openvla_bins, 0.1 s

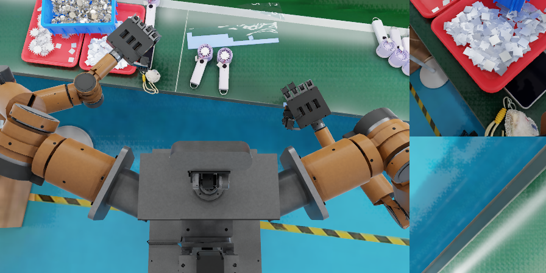R 349 -149 1401, -1 -10 100, -12 99 9, 37, tips -96 -78 145, -95 -114 149, -71 -131 147, -37 -90 43, -19 -109 35. L -235 -341 1358, -9 16 98, 8 -98 17, 63, tips -95 71 152, -112 136 153, -88 155 151, -37 90 42, -19 109 35. Camera 1358, 1 -23 -97

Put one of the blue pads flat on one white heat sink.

126 131 131 140 130 128 62 128 128 128 128 128 128 128 128 128 128 128 128 128 128 128 128 128 128 128 128 128 105 128 128 128 128 128 128 128 128 128 128 128 128 128 128 128
